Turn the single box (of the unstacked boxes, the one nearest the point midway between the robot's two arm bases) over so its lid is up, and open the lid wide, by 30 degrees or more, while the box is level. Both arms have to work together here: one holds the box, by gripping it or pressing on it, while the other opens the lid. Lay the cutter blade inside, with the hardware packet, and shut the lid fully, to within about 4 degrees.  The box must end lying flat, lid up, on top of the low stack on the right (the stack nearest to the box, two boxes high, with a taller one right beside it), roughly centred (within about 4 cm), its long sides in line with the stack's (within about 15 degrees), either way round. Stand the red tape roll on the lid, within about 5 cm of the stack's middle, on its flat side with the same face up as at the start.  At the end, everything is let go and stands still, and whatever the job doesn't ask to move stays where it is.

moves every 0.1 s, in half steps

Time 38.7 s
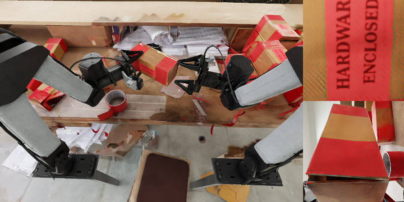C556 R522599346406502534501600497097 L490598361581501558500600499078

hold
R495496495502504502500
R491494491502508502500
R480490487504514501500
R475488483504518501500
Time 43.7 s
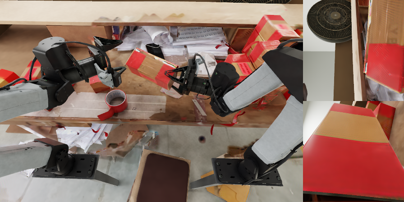C556 R512604343406502535515593535078 L475582348580514559495598483097

R514542468557484474490 L512548472410498521500
R514542468557484472490 L512538470414496520500
R514544468557484472490 L514538468418496519500
R514546468555484472490 L515544466420494521500
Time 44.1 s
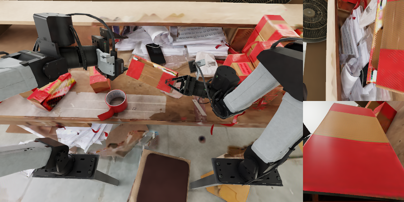C556 R513607340405504530522577560078 L479579347578536551489588454097

R516550468553484473490 L519562463418494521500
R516554468551484473490 L523566461420494521500
R516556468548484471490 L529574460424494521500
R515558466548484471490 L533578459426492520500
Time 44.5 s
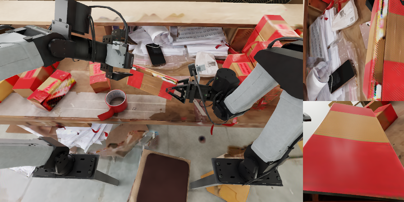C556 R514611337404507526525553581078 L485584343574557536482569429097

R515560466546484469490 L539588458430492520500
R517562463544484470490 L543590460432492519500
R514554470527488478490 L526568468450492515500
R516552468525488478490 L526564470449492513500
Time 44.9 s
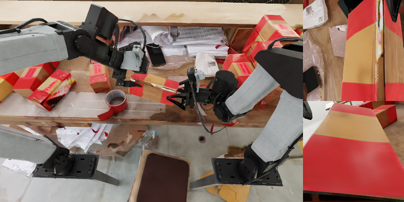C556 R515616335404512524526528592078 L492595339568571520478546414097

R515554466529486476490 L532564469449492513500
R514550468519488479490 L531550474459494510500
R514548468520488481490 L530558468455496512500
R516544468518488481490 L526550468457496510500
